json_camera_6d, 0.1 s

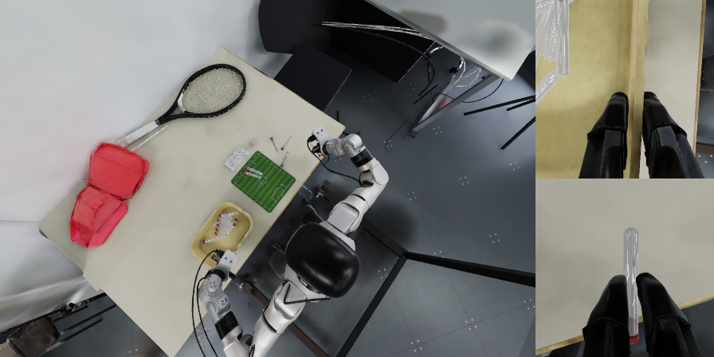R 212 -131 882, -25 -12 96, 82 -55 15, 10. L -141 299 781, 24 -29 93, 83 55 -4, 5. Camera 880, 0 -24 -97
{"right": {"position": [0.212, -0.131, 0.882], "rotation": [-0.507, -0.829, -0.237, 0.825, -0.546, 0.145], "gripper": 0.010}, "left": {"position": [-0.141, 0.299, 0.781], "rotation": [0.498, -0.783, -0.373, 0.834, 0.551, -0.042], "gripper": 0.005}}

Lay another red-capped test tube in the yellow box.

{"right": {"position": [0.211, -0.132, 0.881], "rotation": [-0.507, -0.828, -0.239, 0.823, -0.547, 0.150], "gripper": 0.000}, "left": {"position": [-0.141, 0.299, 0.781], "rotation": [0.498, -0.783, -0.373, 0.834, 0.550, -0.041], "gripper": 0.000}}
